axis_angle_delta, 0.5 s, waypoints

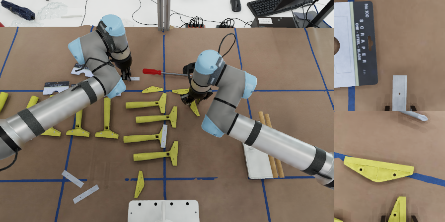R 528 -138 16, 0 0 -100, 23 -97 0, 38. L 667 169 18, 0 0 -100, 100 -1 0, 29. Camera 188 6 779, 36 -2 -93, -2 -100 2

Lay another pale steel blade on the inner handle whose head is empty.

right position: -0.2 0.3 -0.5; rotation: 0.25 0.80 0.54 0.5; gripper: 3.3
left position: 0.0 0.1 -0.4; rotation: -0.31 -0.95 -0.02 0.2; gripper: 2.7
